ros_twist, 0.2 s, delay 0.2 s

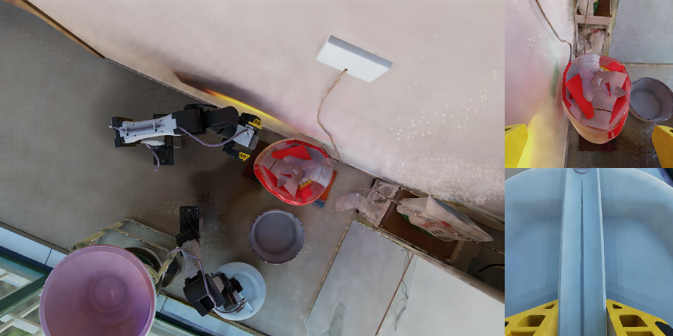R 102 -526 200, 19 -50 -85, -92 -40 3, 26. L 343 79 666, 63 -51 -59, -62 -78 1, 93. Camera 313 13 1997, 0 -2 -100, 96 -27 1

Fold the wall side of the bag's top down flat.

right_twist: {linear: {x: -0.009, y: 0.005, z: -0.054}, angular: {x: 0.05, y: 0.01, z: -0.01}}
right_gripper: {position: 0.000}
left_twist: {linear: {x: 0.000, y: 0.000, z: 0.000}, angular: {x: 0.00, y: 0.00, z: 0.00}}
left_gripper: {position: 0.094}
